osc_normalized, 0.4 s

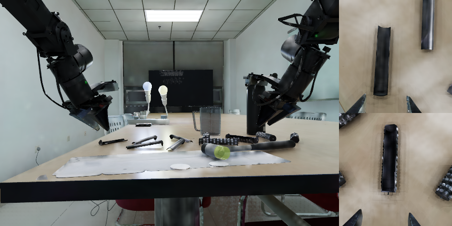R 521 -254 63, 47 35 -81, 59 -81 -1, 41. L 529 184 52, 47 -32 -83, -54 -84 2, 36. Camera -46 -13 97, 100 2 -2, 2 -100 -1

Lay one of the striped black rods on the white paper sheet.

[0.209, 0.149, -0.112, -0.012, 0.003, 0.014, 0.10, 0.000, 0.000, 0.000, 0.000, 0.000, 0.000, 0.20]
